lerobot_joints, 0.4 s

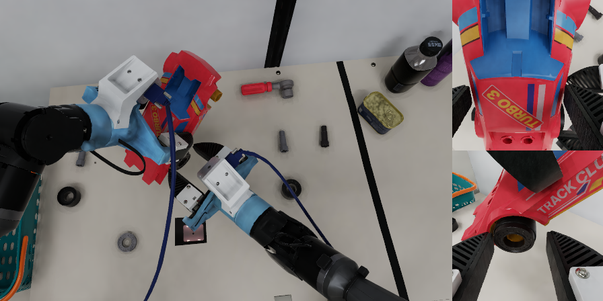R joints 40 89 -41 -3 -25 2, 352 13 162, 71 63 -33, 66 -75 0, 53. L joints -26 101 -102 -16 62 27, 411 44 228, 39 -43 -81, -74 -67 0, 93. Camera 169 -44 723, 33 -3 -94, -11 -99 -1
{"right_j1.pos": 39.7, "right_j2.pos": 89.0, "right_j3.pos": -41.1, "right_j4.pos": -3.3, "right_j5.pos": -24.8, "right_j6.pos": 1.7, "right_grip.pos": 56, "left_j1.pos": -25.7, "left_j2.pos": 101.1, "left_j3.pos": -101.6, "left_j4.pos": -16.0, "left_j5.pos": 62.3, "left_j6.pos": 27.2, "left_grip.pos": 98}

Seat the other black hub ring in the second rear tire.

{"right_j1.pos": 40.3, "right_j2.pos": 87.0, "right_j3.pos": -34.3, "right_j4.pos": -1.5, "right_j5.pos": -31.5, "right_j6.pos": -0.1, "right_grip.pos": 57, "left_j1.pos": -25.6, "left_j2.pos": 101.1, "left_j3.pos": -101.5, "left_j4.pos": -16.5, "left_j5.pos": 62.3, "left_j6.pos": 27.0, "left_grip.pos": 57}
